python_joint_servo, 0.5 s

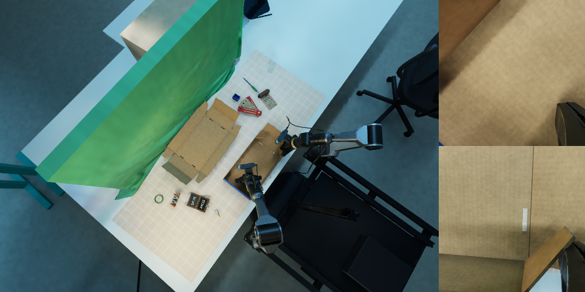R joints 34 74 -29 0 35 31, 185 -177 55, 20 14 -97, 5 -99 -13, 0. L joints -45 99 -48 1 31 2, 241 81 15, 15 -14 -98, -69 -72 0, 0. Camera 319 238 1218, 13 -16 -98, -78 -63 0
right.servo_j([0.585, 1.295, -0.507, 0.002, 0.616, 0.541])
right.gripper.move(0.000)
left.servo_j([-0.788, 1.731, -0.845, 0.023, 0.536, 0.026])
left.gripper.move(0.000)

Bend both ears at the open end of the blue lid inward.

right.servo_j([0.335, 1.251, -0.688, 0.148, 0.835, 0.068])
left.servo_j([-0.787, 1.761, -0.843, 0.011, 0.524, 0.034])
